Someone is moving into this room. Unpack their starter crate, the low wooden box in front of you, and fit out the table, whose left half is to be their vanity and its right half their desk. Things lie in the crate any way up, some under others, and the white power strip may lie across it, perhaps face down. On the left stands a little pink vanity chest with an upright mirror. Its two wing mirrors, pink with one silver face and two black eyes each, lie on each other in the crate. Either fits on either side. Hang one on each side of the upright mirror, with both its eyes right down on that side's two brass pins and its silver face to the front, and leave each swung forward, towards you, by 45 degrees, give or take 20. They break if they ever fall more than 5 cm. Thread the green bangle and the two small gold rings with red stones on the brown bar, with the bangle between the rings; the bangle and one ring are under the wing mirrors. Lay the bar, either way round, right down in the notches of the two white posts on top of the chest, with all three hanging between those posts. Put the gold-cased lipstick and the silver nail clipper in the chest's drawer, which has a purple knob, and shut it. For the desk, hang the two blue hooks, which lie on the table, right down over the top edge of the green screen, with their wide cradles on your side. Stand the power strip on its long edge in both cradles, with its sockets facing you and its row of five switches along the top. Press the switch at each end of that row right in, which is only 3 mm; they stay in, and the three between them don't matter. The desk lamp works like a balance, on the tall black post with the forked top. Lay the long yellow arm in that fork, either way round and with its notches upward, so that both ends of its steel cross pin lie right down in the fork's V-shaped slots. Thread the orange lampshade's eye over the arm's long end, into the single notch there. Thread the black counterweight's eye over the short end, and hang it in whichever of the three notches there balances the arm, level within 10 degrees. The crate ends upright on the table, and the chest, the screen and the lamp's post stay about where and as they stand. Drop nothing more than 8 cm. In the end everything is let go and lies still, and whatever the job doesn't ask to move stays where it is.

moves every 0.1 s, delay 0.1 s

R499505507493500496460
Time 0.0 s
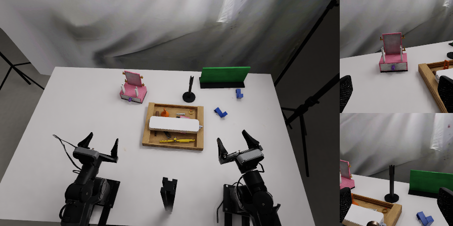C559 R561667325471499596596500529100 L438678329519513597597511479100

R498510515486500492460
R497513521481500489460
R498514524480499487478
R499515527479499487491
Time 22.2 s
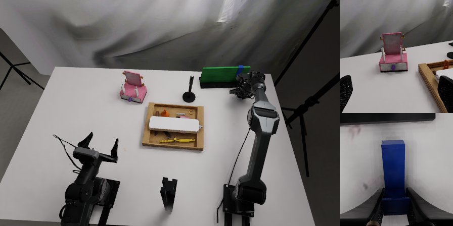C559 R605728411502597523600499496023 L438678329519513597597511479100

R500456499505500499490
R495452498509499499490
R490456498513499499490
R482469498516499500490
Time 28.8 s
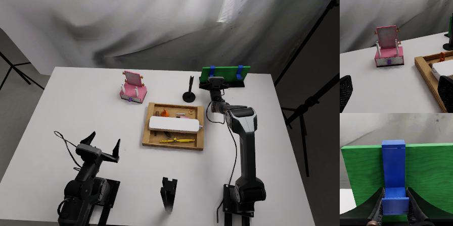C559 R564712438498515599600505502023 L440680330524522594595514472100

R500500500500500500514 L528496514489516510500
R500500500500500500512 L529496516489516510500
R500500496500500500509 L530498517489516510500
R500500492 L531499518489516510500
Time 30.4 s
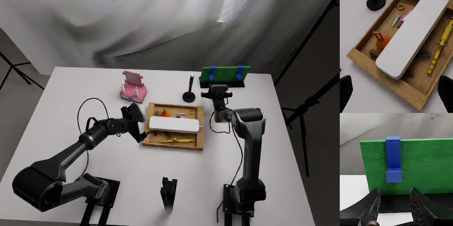C559 R564707419497521598600505502034 L476689351550574545547521414100

R510489461484499499500 L527514513492515504500
R512490461484500499500 L526514513493514503500
R513489460484500499500 L525515512493514503500
R514490459484500499500 L525516512492515503500
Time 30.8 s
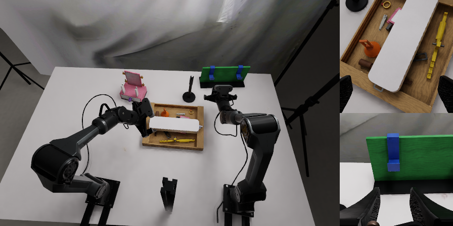C559 R566701407495535593600505503034 L483694356551580531532516407100

R514490458485500498500 L525516512492515503500
R513491457485500498500 L525517511492515503500
R513491455485499498500 L525518511492516502500
R513492457486499498500 L523519509493516502500
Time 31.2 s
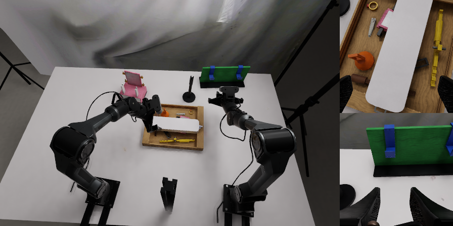C559 R569696395495548588600506503034 L491700361551584517518509402100

R512492456486500498500 L522520507493517503500
R512493455486501498500 L522521505492517503500
R511494456486500498500 L521520503493516502500
R511494455486501499500 L513513499495511501500
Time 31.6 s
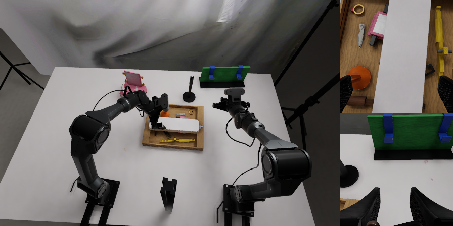C559 R571690382495559581600504504034 L497708365550587503501502400100

R510494453486501499500 L507505497497507500500
R510495455487501499500 L504500496498504500500
R510495454487501498500 L503498496
R510496454487502498500 L503498496
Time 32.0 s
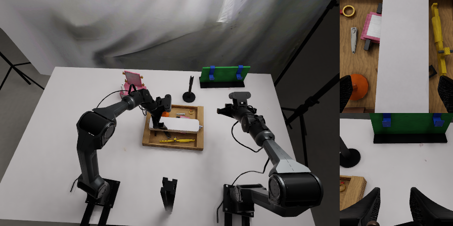C559 R573685369495567574600504503034 L499711366549587497495499400100

R509497456488502498500 L503499496
R508500467491502499500 L502499497
R507500472492501499500 L502500498
R506500474492501499500
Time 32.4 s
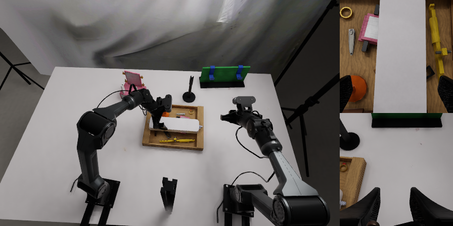C559 R575682358497574567600503502034 L500710365549587496494498400100

R505500475493501499500
R504499478494501499500
R504498482495501499500
R504499485496501499500
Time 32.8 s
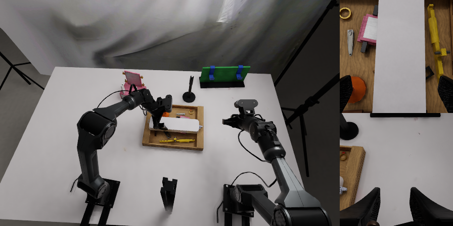C559 R575682352498578563600502501034 L500710365549587495493498400100

R503499486496500499500
R503499487496500500500
R503498487496501499500
R502499488497501500500
